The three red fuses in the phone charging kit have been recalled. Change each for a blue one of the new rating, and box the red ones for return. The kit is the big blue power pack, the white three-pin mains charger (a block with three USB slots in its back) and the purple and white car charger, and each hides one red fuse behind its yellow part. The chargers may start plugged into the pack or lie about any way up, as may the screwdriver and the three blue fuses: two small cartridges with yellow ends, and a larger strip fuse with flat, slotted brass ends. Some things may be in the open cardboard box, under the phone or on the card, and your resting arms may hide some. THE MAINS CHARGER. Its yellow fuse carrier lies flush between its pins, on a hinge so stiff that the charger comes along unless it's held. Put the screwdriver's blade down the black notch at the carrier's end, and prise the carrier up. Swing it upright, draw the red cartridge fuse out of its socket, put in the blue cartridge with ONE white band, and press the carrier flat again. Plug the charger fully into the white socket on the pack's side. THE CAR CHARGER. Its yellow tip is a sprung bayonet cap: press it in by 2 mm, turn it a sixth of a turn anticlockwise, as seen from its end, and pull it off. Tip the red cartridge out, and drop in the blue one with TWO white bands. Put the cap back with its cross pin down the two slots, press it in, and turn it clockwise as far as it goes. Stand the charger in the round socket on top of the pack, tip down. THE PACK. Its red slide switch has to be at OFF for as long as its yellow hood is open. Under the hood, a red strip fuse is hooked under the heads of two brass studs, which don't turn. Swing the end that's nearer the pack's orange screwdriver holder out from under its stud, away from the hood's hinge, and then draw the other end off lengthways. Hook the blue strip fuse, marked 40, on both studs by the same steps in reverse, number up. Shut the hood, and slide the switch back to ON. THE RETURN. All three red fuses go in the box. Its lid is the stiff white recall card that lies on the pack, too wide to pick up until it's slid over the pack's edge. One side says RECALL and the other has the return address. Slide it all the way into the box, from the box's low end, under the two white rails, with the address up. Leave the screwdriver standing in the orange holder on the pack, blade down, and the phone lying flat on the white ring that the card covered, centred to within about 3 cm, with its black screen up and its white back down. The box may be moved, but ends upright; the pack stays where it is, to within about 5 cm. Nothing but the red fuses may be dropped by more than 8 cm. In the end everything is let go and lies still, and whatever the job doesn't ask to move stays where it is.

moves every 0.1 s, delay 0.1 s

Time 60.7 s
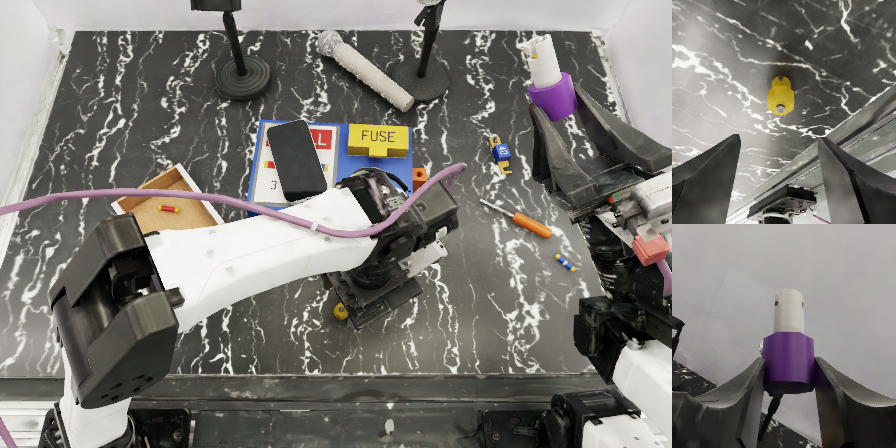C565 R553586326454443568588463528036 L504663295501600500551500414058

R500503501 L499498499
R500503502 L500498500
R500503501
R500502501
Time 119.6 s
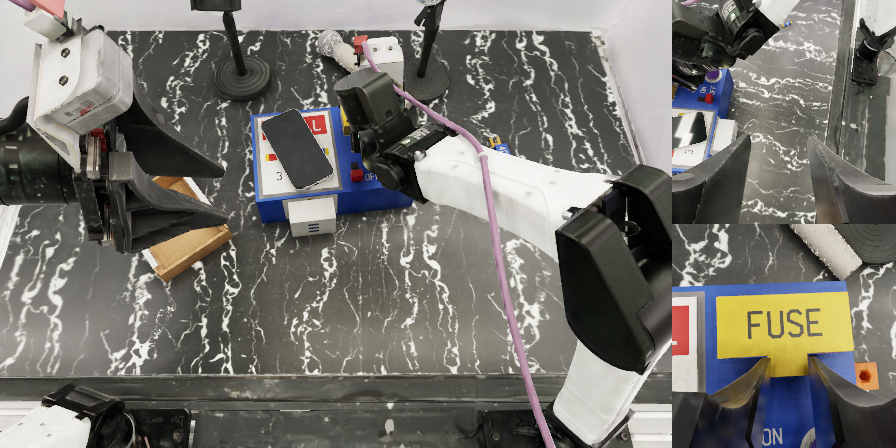C565 R516651367500553585600493505029 L477583298593531518520497402042

R504506463492502496500
R503507465491502496500
R502507467491501496500
R502507468491500496500
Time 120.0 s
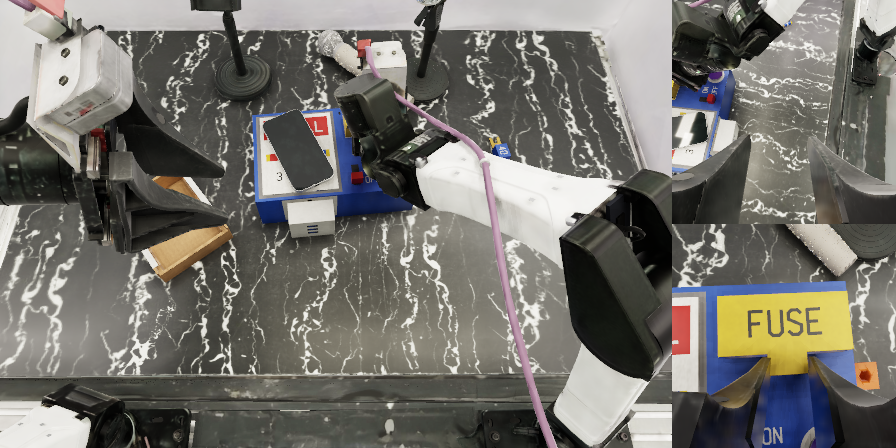C565 R516651365501552585600494503029 L477583298593531518520497402042

R502507468491500496500
R502507468491500496500
R502507468491500495500
R502507468490500495500
R502507468491500495500
R502507468491500495500
R502507468490500495490
R502507468490500495490
R502507468490499495490
R502507468490499495490
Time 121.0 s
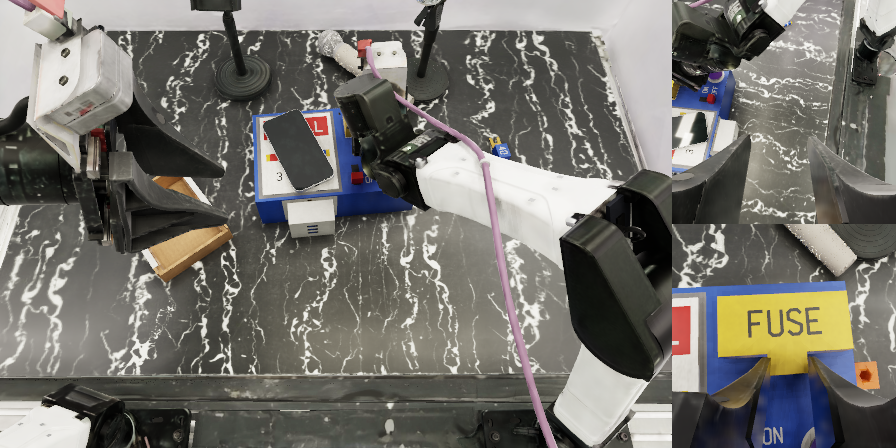C565 R516651365501552585600494502029 L477583298593531518520497402042

R502508468490499495490
R502507468491500495490
R502507468491500496490
R503508465491501496490
R503508461490501496490
R503508457490502496490
R503509455490501495490
R502509453490501495490
R501510453490500495490
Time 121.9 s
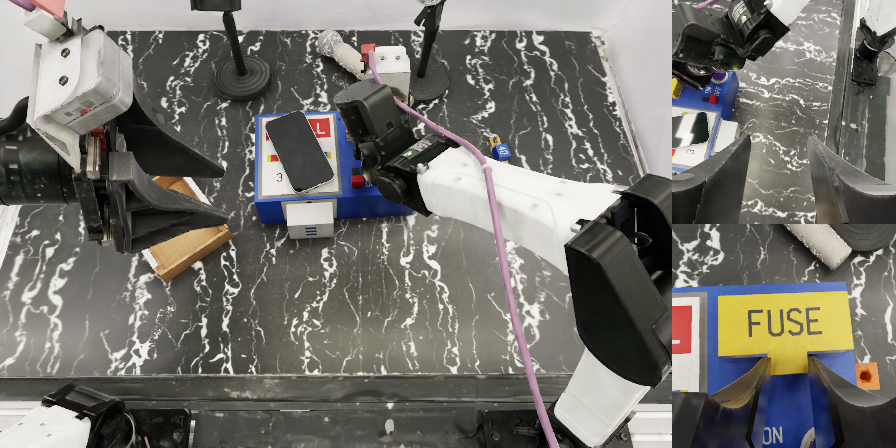C565 R518651363504551586600494499028 L477583298593531518520497402042

R500510452490499495490
R499510452489498495490
R498510452489497495490
R496511452488496495490
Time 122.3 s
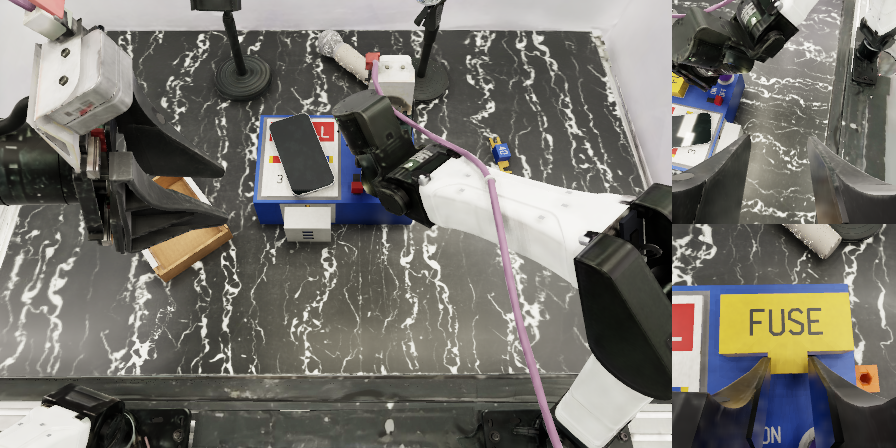C565 R519650359507551586600495494028 L477583298593531518520497402042

R496511455488495494490
R495511458488494494490
R495511461488494494490
R494511462488493494490
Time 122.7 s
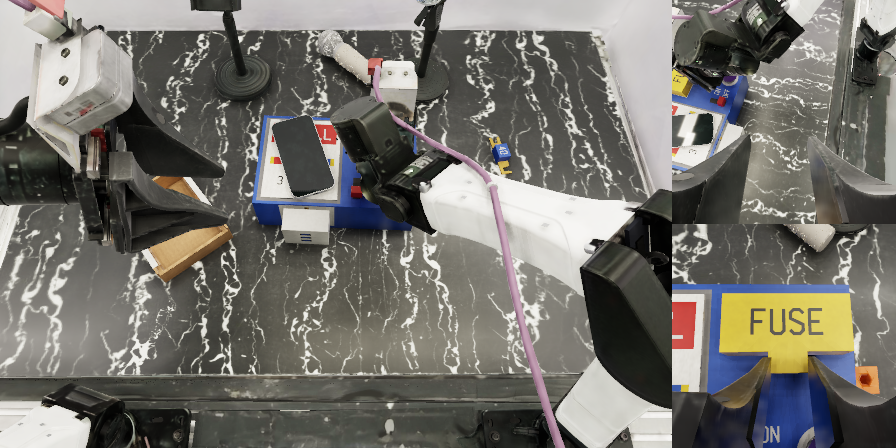C565 R519650357509550586600495493028 L477583298593531518520497402042

R494511462488493494490
R494511462488493494490
R494511462488493494490
R494511462488493494490
R494511462488493494490
R494511462488493494490
R496508470491495496490
R497504478494496497490
R497502484496497498490
R498501490497498499490
R500501494497499500490
R501500499499500500490
hold
R500501498
R498501497
R498501497
R499508491494499500519
R500515484489498499519
R501511484483497501517
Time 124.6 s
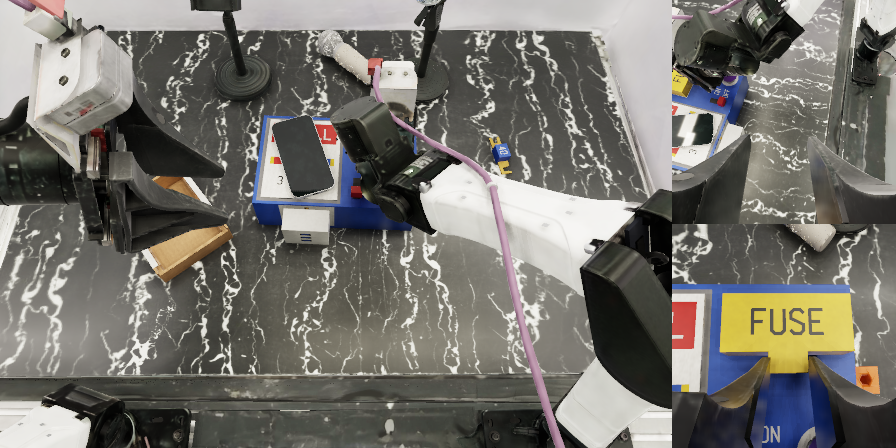C565 R519651357507551586600496494044 L477583298593531518520497402042

R503506483477497502500
R504496490476499504500
R503486499479501506500
R501488500486501505500
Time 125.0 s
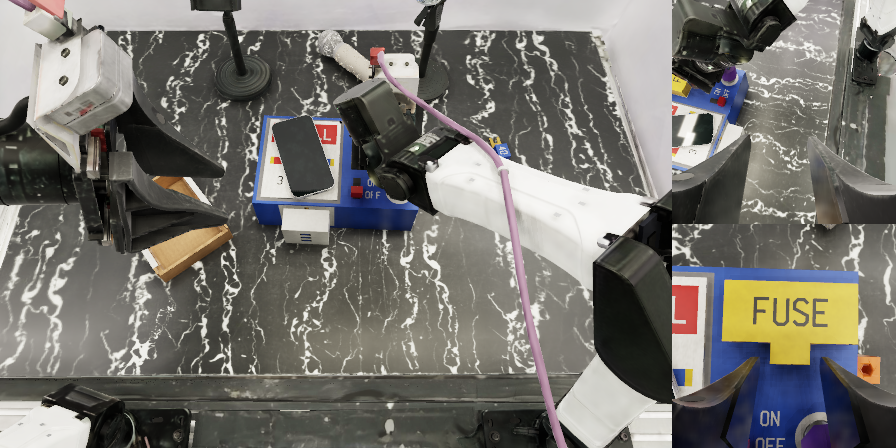C565 R519649357504565576600498497046 L477583298593531518520497402042

R501493497491501503500
R501500492494500501500
R500499493496501501500
R499496497
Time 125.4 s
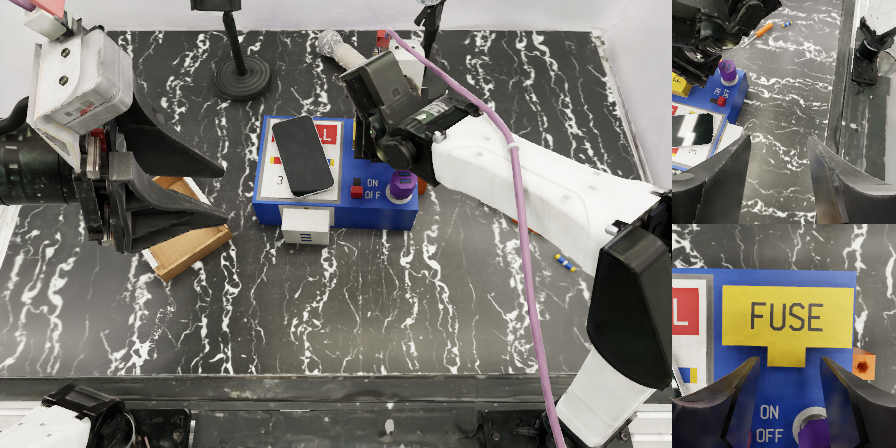C565 R519649357503570571600500497046 L477583298593531518520497402042

R499495498
R498493500
R498493501
R498494502
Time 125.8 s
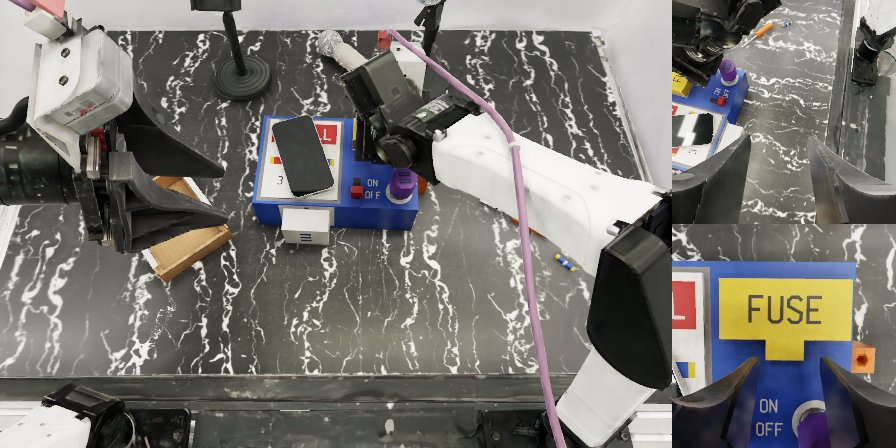C565 R519648356503571570600500495046 L477583298593531518520497402042

R499497501
hold
hold
hold
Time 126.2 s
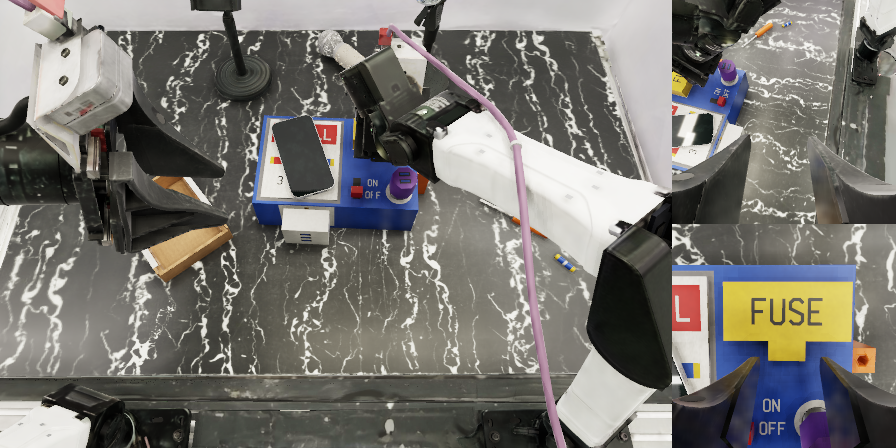C565 R519648356503571570600501495046 L477583298593531518520497402042

R499506505500499499500
R499513510
R499513509
R499510508
R500502506
R500498506
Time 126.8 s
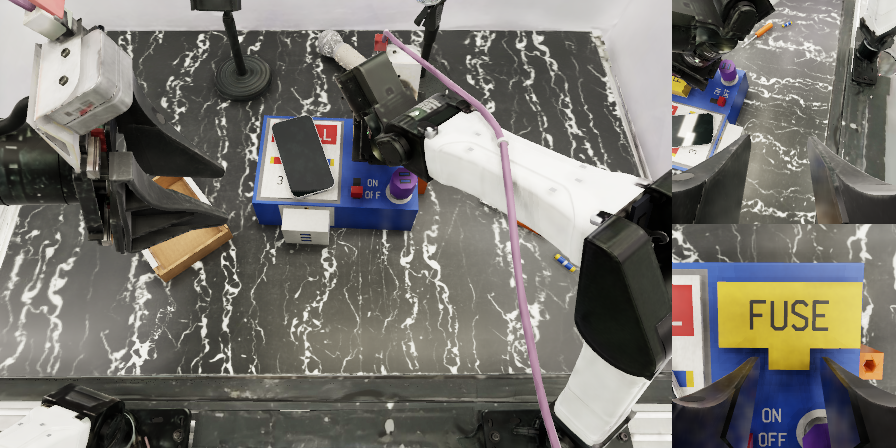C565 R519652357504573569600499495046 L477583298593531518520497402042

R500498506
R500498506
R501498504502499499476
R501499503501499499476
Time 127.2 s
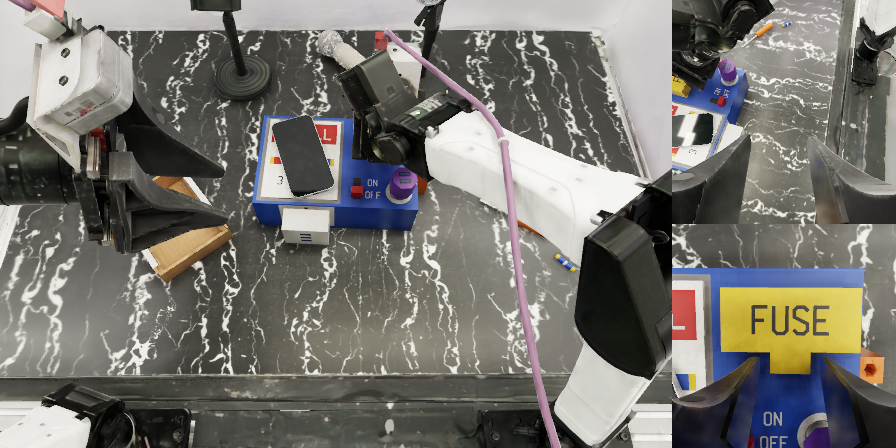C565 R519651358503571570600500495040 L477583298593531518520497402042

R501502499499499498483
R501503497498500499495
R501497500498500499495
R500492502498500499495
R500487505498500499505
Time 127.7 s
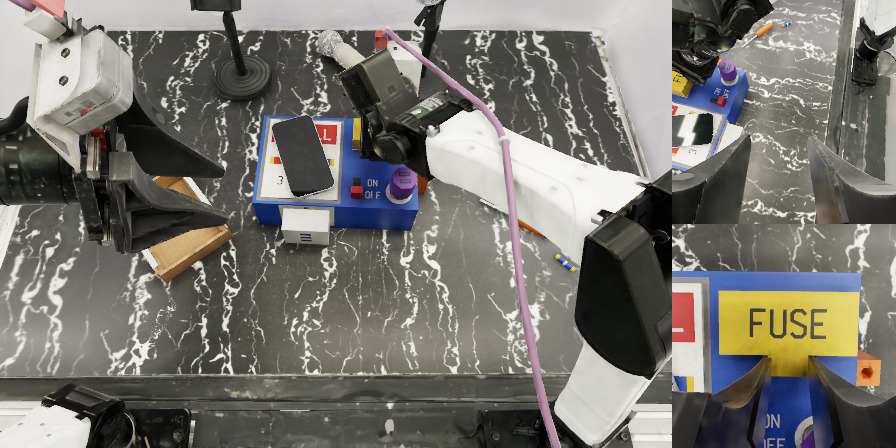C565 R519651358504572569600499496028 L477583298593531518520497402042

R500482507
R500478509
R499473511503500499500
R499469513505500500500
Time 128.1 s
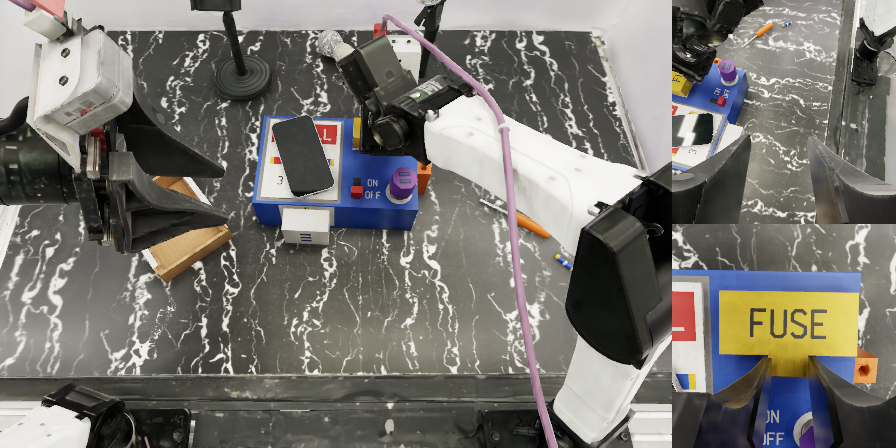C565 R519650359504576565600498496028 L477583298593531518520497402042

R499465515506501500500
R497460519508501501500
R496456522509501502500
R496463518509501502500
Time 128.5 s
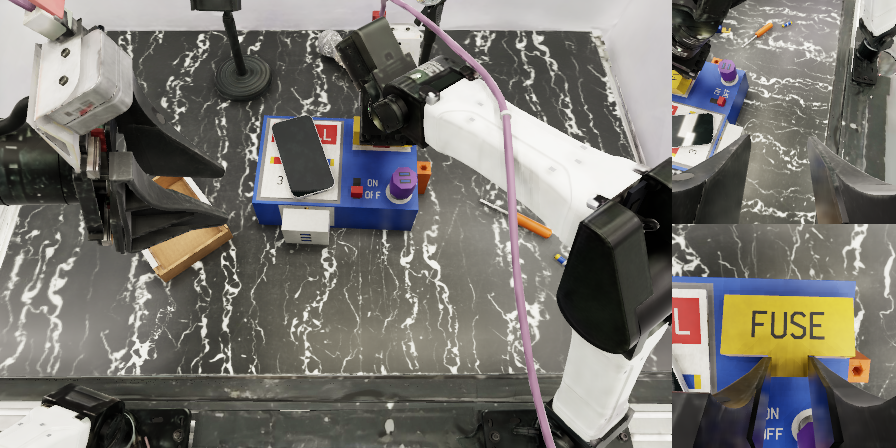C565 R519645361504577564600496498028 L477583298593531518520497402042

R496469514509502503500
R496473510509502503500
R496473510509503504500
R496473510509503504500
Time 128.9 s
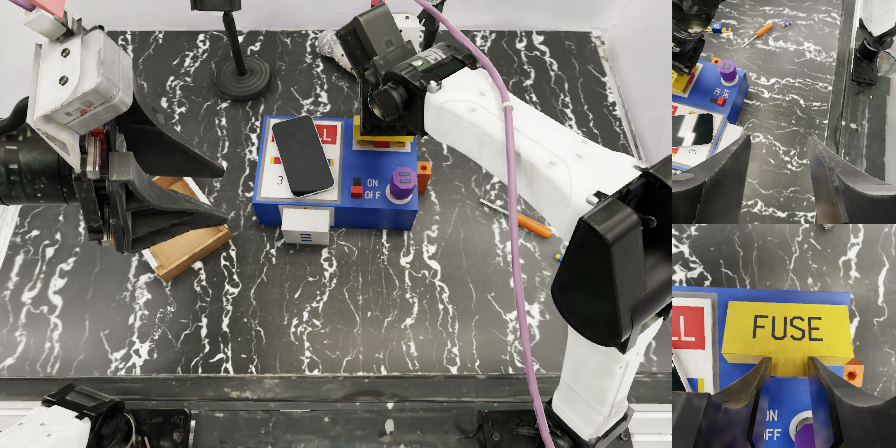C565 R519644362504577564600496498028 L477583298593531518520497402042

R496473510509503504500
R496474510509502503500
R496474510509502503500
R497477509508502503500
R498482506506502502500
R498484504505502502500
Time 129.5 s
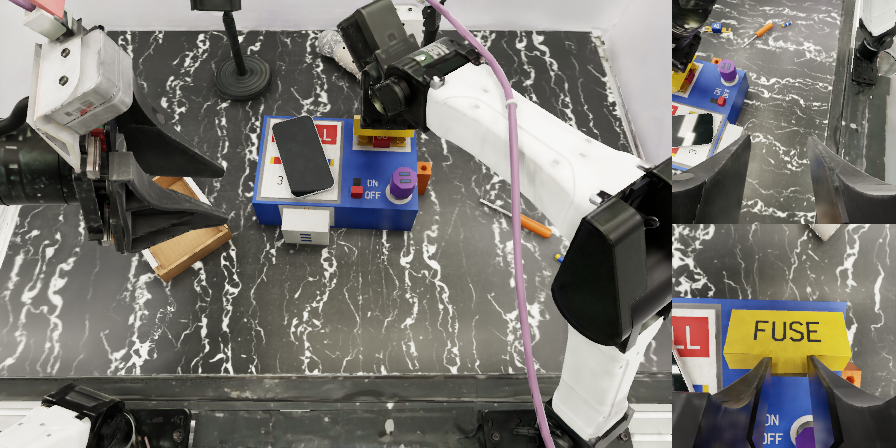C565 R519642364505575566600497497028 L477583298593531518520497402042

R498485504505501502500
R498485503505501502500
R498487502504501502500
R498488501503500502500
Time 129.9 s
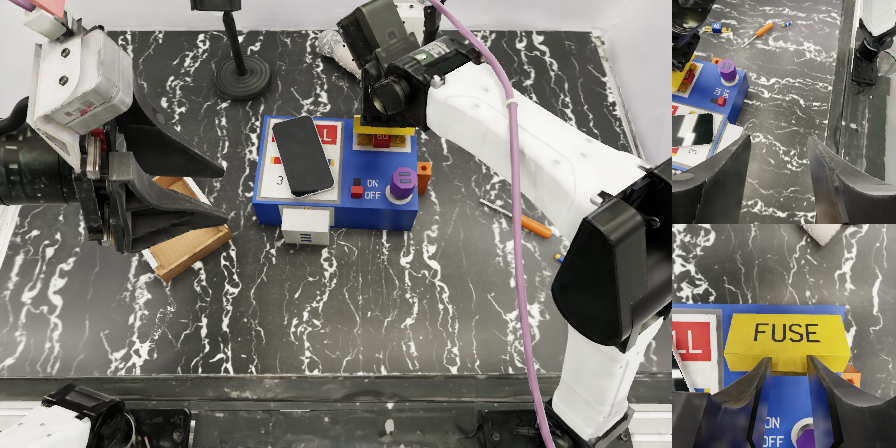C565 R519641365505574567600497496028 L477583298593531518520497402042

R498489501503500502500
R497490505511499502500
R496492509518499503500
R497489516522499503500
R498488522522499502500
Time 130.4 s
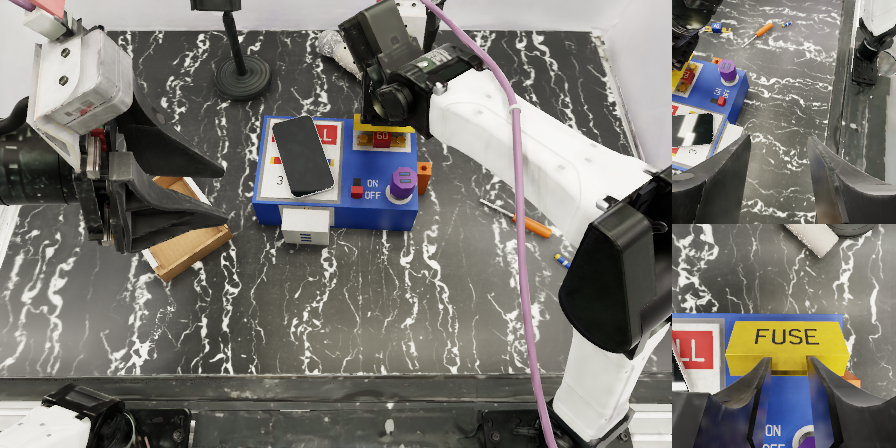C565 R520640366505567574600498495028 L477583298593531518520497402042

R498487531521499502500
R498490533521499502500
R498495533521498502500
R497498534522498503500
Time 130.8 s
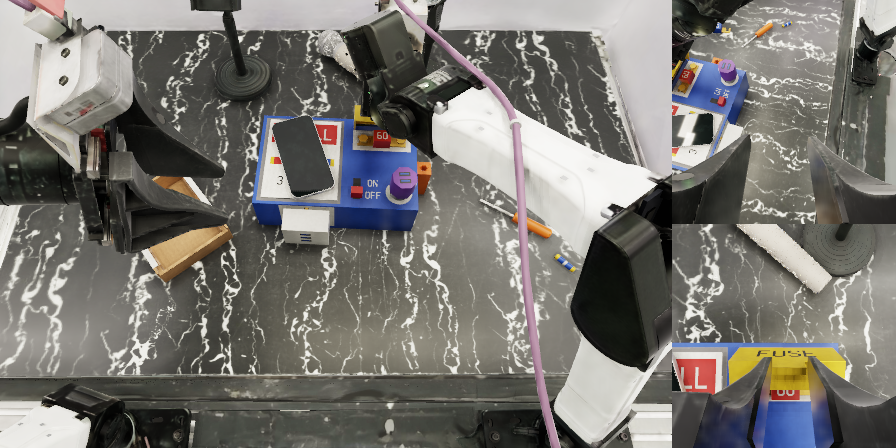C565 R518632374505549587600503493024 L477583298593531518520497402042

R502520526516497498514
R506562517505497490500
R508603510493497484496
R510623506487496481487
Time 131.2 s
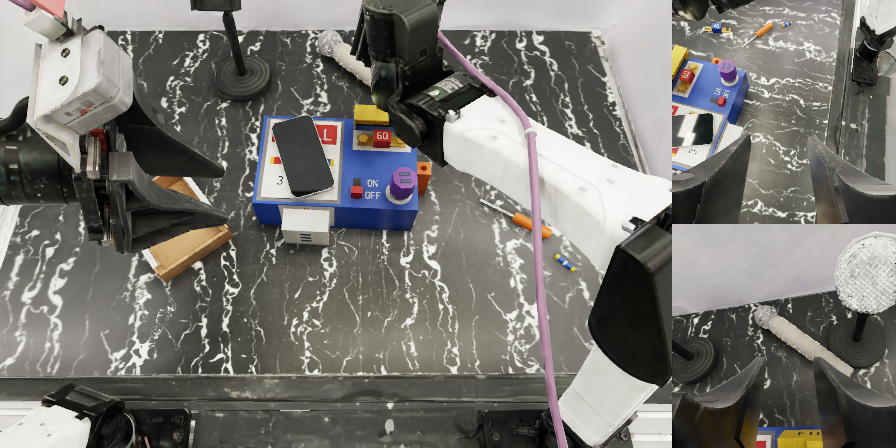C565 R517612382504515599598518494034 L477583298593531518520497402042

R509624503482496481490
R500500500500500500500
R500500500500500500500
hold
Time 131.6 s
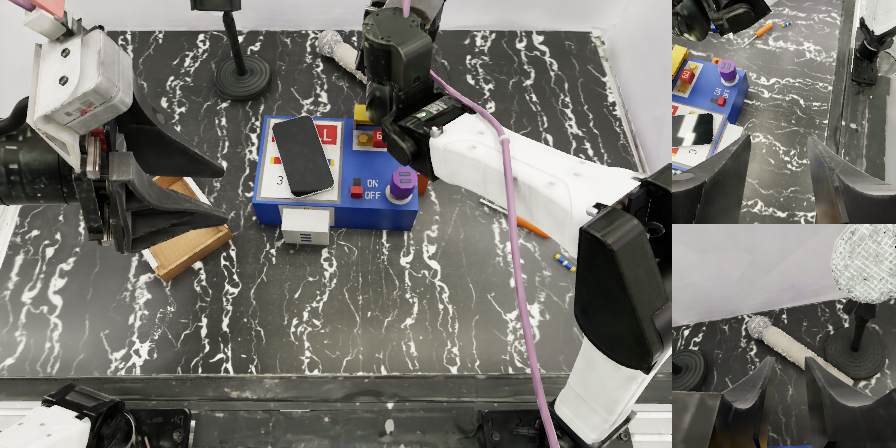C565 R518609385508506599597522491024 L477583298593531518520497402042

R499534499493497494500
R493576504483495488500
R489598508478493484500
R487600509477493483500
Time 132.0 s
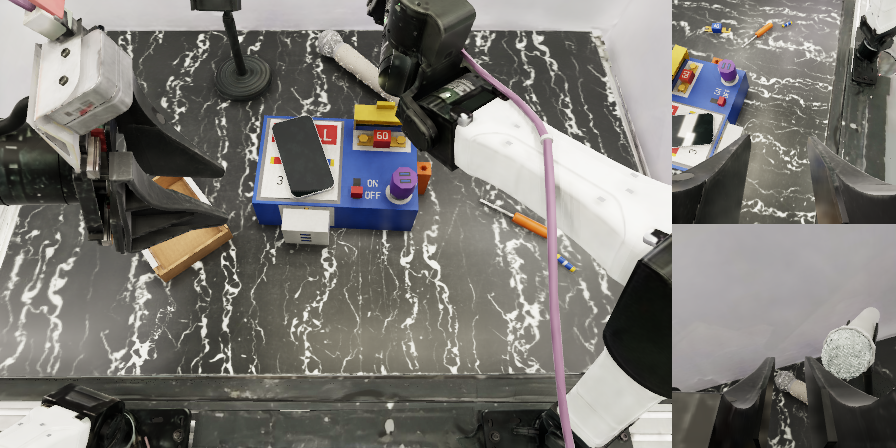C565 R521592382512493599594533491024 L477583298593531518520497402042

R487600509477493483500
R488598508477493483500
R490590506478493484500
R493570503483494487500
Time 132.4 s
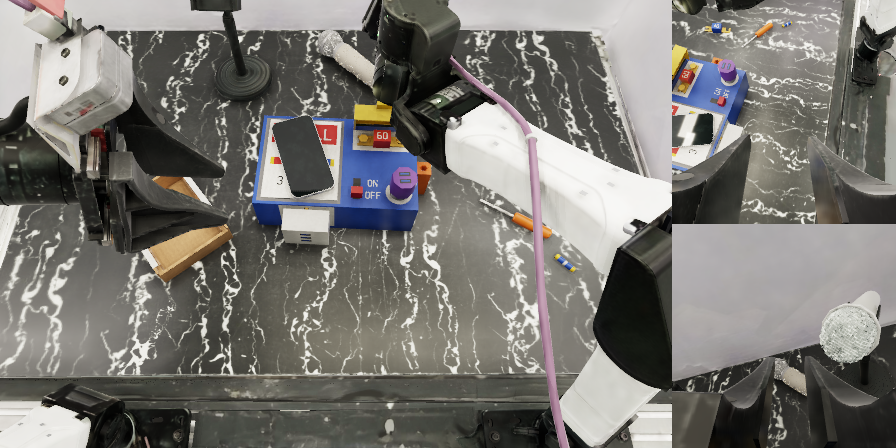C565 R519607384509503600596525490024 L477583298593531518520497402042

R496541501489496492500
R498516500495498496500
hold
R501495500
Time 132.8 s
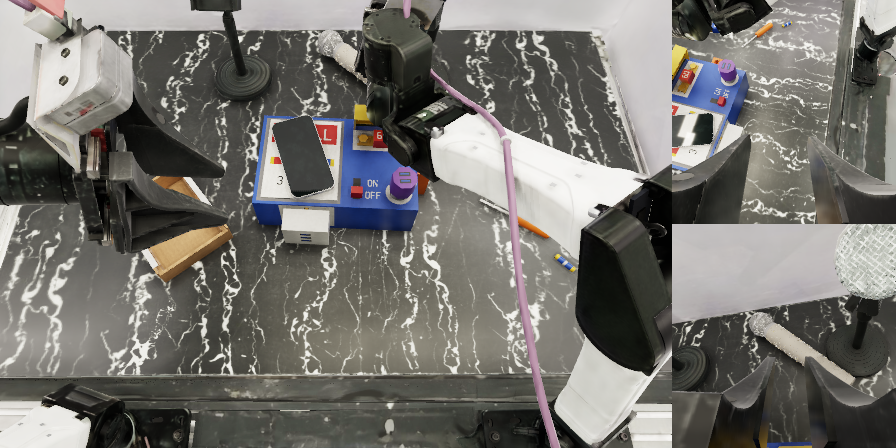C565 R517619384505514599598516493024 L477583298593531518520497402042

R501493501
R501493501
R501493501
R501493501
R501493501
R501493501
R501493501
R501493501
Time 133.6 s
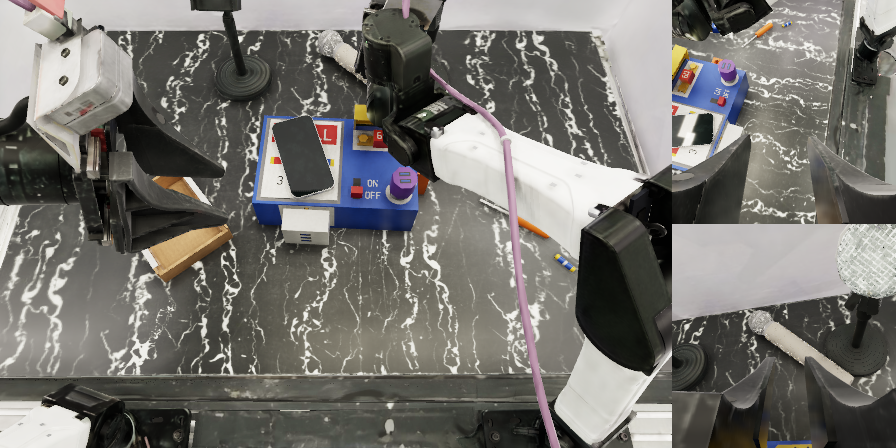C565 R517618384505513599598516493024 L477583298593531518520497402042

R501495501
R501497500
hold
hold
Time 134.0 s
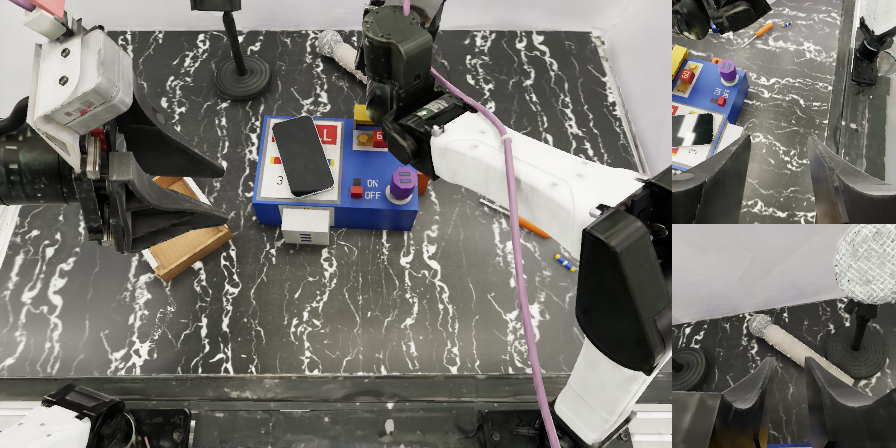C565 R517618384505513599598516493024 L477583298593531518520497402042

hold
R500504492497499499494
R500509484494499498494
R501515473491499496489
R504518463488499495493
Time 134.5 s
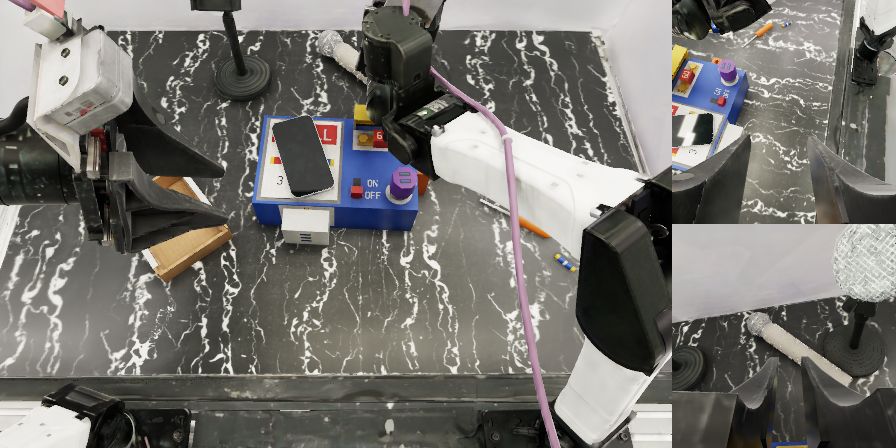C565 R518618383506515599599515492016 L477583298593531518520497402042

R504521455486498494492
R505523453485498494500
R507525454485498494490
R507529455485499493494
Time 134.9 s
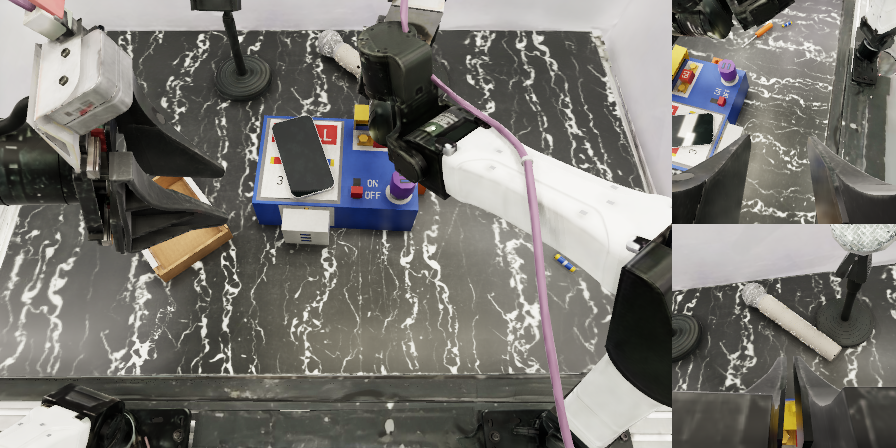C565 R518620371504524597599509494002 L477583298593531518520497402042

R505528458486499494500
R504527461488498495500
R504531469490499496500
R505535476492499497500
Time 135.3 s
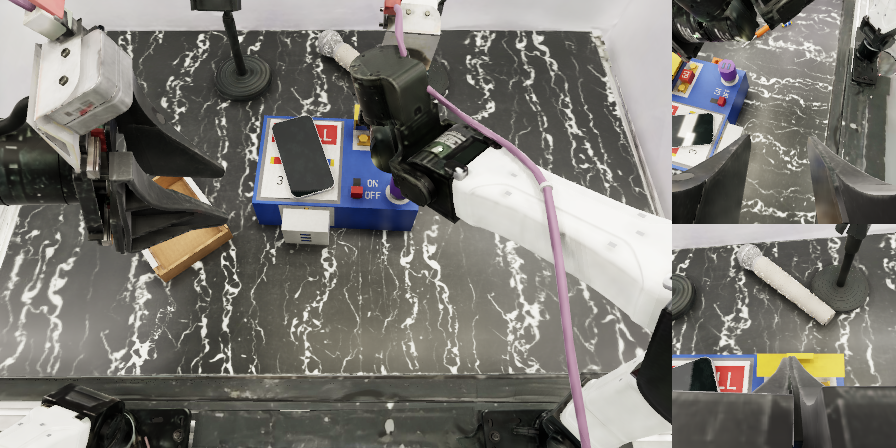C565 R517624361502532595600505496000 L477583298593531518520497402042

R505539486494500498500
R506541493495501499500
R505540497496501499500
R504542500496501499500
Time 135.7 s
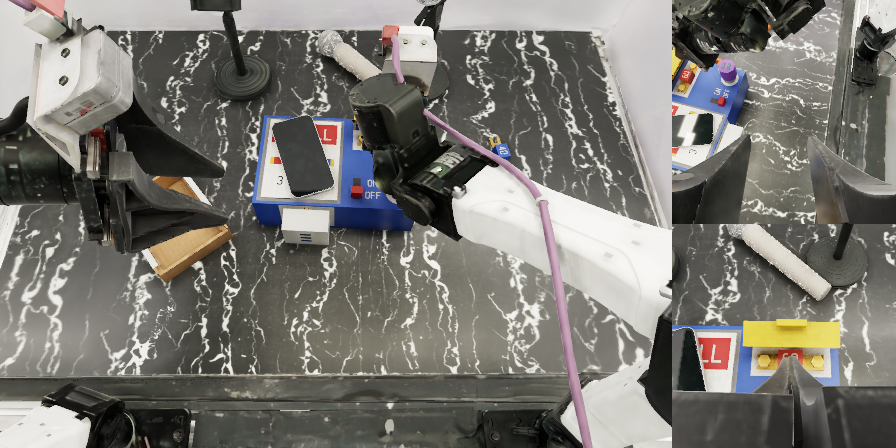C565 R519632358503536593600502496000 L477583298593531518520497402042

R502538500496501499500
R502532498496501499500
R502521498
R502516497
